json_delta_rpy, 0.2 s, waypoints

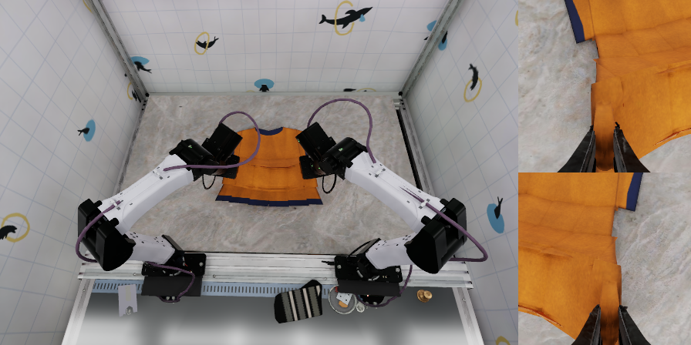R 266 -129 191, 45 8 -89, 20 -98 1, 11. L 263 133 201, 49 -8 -87, -20 -98 -2, 11. Camera -184 -4 949, 49 4 -87, 3 -100 -3

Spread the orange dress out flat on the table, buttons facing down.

{"right": {"position": {"x": -11.6, "y": -6.8, "z": -3.8}, "rotation": {"roll": 0.4, "pitch": 2.4, "yaw": -0.9}, "grip": 0.00}, "left": {"position": {"x": -17.7, "y": -0.9, "z": -15.4}, "rotation": {"roll": 0.4, "pitch": 4.9, "yaw": -1.4}, "grip": 0.00}}
